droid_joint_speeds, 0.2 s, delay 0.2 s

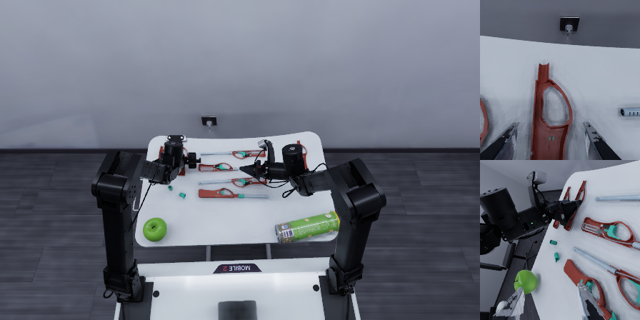R joints 20 109 44 37 -48 36, 358 -39 142, 29 90 -33, 38 -42 -82, 46. L joints -15 126 59 22 -10 -9, 484 203 25, 70 -2 -71, -2 -100 0, 54. Camera -96 -13 996, 50 -1 -87, -4 -100 -1

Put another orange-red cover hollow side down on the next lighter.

[0.09, 0.12, -0.20, 0.87, 0.37, 0.91, 0.48, 0.01, 0.07, 0.06, 0.01, 0.01, 0.01, 0.38]
